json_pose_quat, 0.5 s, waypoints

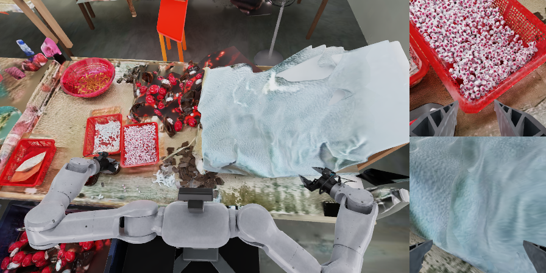R 255 -508 302, 72 38 -58, 48 -88 2, 78. L 338 476 161, 51 -27 -82, -44 -90 1, 32. Camera -102 -33 1264, 49 1 -87, 3 -100 0
{"right": {"position": [0.255, -0.508, 0.302], "rotation": [0.107, -0.861, -0.225, -0.443], "gripper": 0.078}, "left": {"position": [0.338, 0.476, 0.161], "rotation": [0.076, 0.928, -0.214, 0.294], "gripper": 0.032}}

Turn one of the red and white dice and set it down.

{"left": {"position": [0.165, 0.401, 0.066], "rotation": [0.008, 0.970, -0.022, 0.240], "gripper": 0.020}}
